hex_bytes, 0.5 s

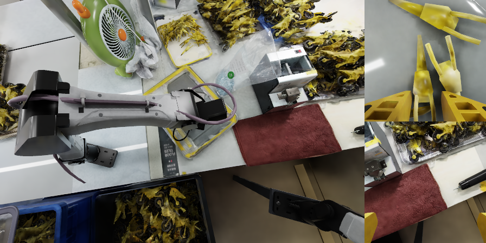R 479 237 93, 12 88 45, 97 -1 -23, 94. L 3 522 156, 5 95 30, 98 1 -21, 27. Camera 540, -7 96 26, 100 7 0

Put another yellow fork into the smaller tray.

80080080080080080000090185964A72A8877DCFFF
